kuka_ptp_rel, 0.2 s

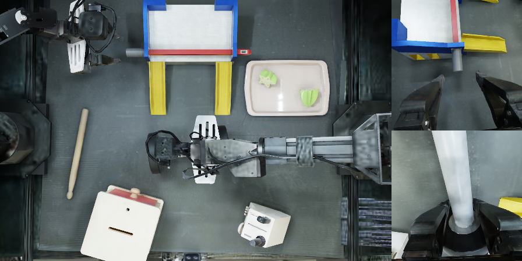R joints 2 22 5 0 61 5, -22 -37 50, 1 1 -100, 100 -3 1, 35. L joints 54 -7 44 -52 39 90, 215 182 104, 0 -64 -77, -100 -2 1, 51. Camera -1 1 854, 3 -1 -100, 1 -100 1

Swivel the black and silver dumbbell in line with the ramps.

R: PTP_REL {A1 0.11, A2 -0.24, A3 0.33, A4 0.06, A5 0.04, A6 2.76}
R: GRIP(0.0)
L: GRIP(51.9)
